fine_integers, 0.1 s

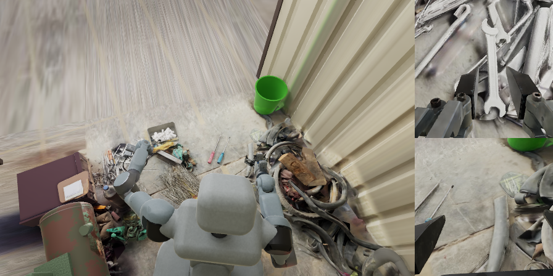R 546 -221 233, 82 10 -57, 14 -99 2, 101. L 476 610 66, 3 46 -89, 100 -7 0, 29. Camera -122 49 1625, 48 3 -88, 11 -99 2
54620,-22109,23326,-27351,-2088,-14401,10140,47589,60969,6637,-20278,-18883,-4907,2879

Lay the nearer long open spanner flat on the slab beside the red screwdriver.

54620,-22109,23326,-27352,-2088,-14401,10140,47511,61386,6409,-20107,-19036,-4839,2786
